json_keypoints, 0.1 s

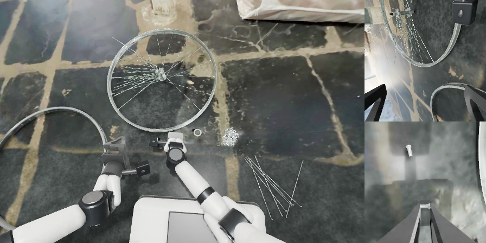R 431 122 32, 16 17 -97, 99 -4 15, 11. L 350 264 283, 78 4 -62, -62 0 -78, 89. Camera 220 6 941, 34 8 -94, 6 -100 -7
{"right": {"points": [412.1, 101.8, 149.0, 415.6, 122.5, 29.8, 446.0, 121.2, 34.5]}, "left": {"points": [256.4, 259.2, 357.9, 316.5, 264.4, 240.7, 384.3, 264.0, 326.2]}}

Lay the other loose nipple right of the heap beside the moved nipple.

{"right": {"points": [414.9, 118.0, 145.7, 421.4, 139.0, 27.0, 448.2, 137.9, 31.3]}, "left": {"points": [256.4, 259.3, 357.9, 316.6, 264.4, 240.7, 384.3, 264.0, 326.2]}}
